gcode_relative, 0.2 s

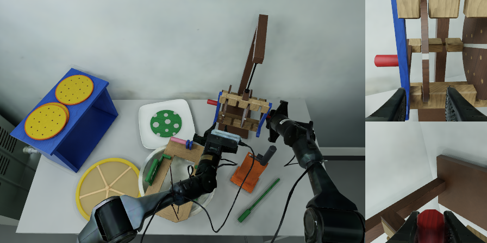R 470 -311 189, 74 3 -68, -66 22 -71, 17. L 403 -119 224, 94 -30 -19, -31 -95 -2, 29. Camera -2 -11 944, 51 2 -86, 0 -100 -2

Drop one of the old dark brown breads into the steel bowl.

T1 G91 G1 X0.0 Y0.0 Z0.0 A0.0 B0.0 C0.0 S0.0
T2 G91 G1 X-0.1 Y-0.1 Z0.3 A0.0 B0.0 C0.0 S29.2
